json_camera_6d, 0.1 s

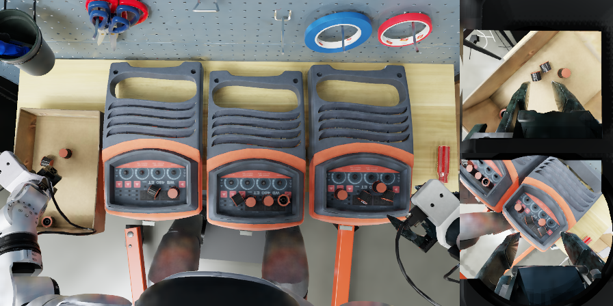R 312 91 685, -36 -28 89, 71 -70 6, 69. L -388 50 811, -26 -22 94, 71 -70 3, 37. Camera 855, -2 -10 -99
{"right": {"position": [0.312, 0.091, 0.685], "rotation": [-0.605, -0.657, -0.450, 0.712, -0.699, 0.065], "gripper": 0.069}, "left": {"position": [-0.388, 0.050, 0.811], "rotation": [-0.650, -0.679, -0.340, 0.713, -0.700, 0.034], "gripper": 0.037}}

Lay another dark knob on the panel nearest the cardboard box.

{"right": {"position": [0.312, 0.091, 0.685], "rotation": [-0.604, -0.658, -0.450, 0.712, -0.699, 0.065], "gripper": 0.070}, "left": {"position": [-0.394, 0.053, 0.828], "rotation": [-0.649, -0.683, -0.334, 0.712, -0.701, 0.050], "gripper": 0.037}}
